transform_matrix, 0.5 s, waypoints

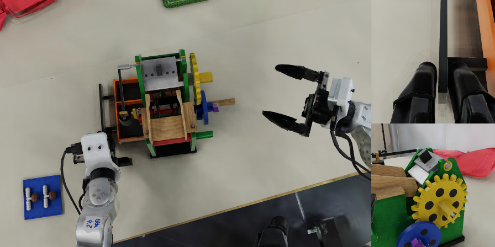R 317 -174 207, 55 83 10, 84 -55 -1, 81. L 373 150 25, 86 -10 -51, -13 -99 -3, 6. Camera 149 32 835, 24 -7 -97, -27 -96 0
right matrix: -0.049 0.836 0.547 0.317 -0.093 -0.549 0.830 -0.174 0.994 -0.011 0.105 0.207; gripper: 0.081
left matrix: 0.498 -0.134 0.857 0.373 -0.090 -0.991 -0.103 0.150 0.862 -0.026 -0.506 0.025; gripper: 0.006

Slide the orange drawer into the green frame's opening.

right matrix: -0.049 0.836 0.547 0.317 -0.095 -0.549 0.830 -0.174 0.994 -0.011 0.106 0.207; gripper: 0.082
left matrix: 0.500 -0.138 0.855 0.371 -0.092 -0.990 -0.106 0.132 0.861 -0.026 -0.507 0.026; gripper: 0.000
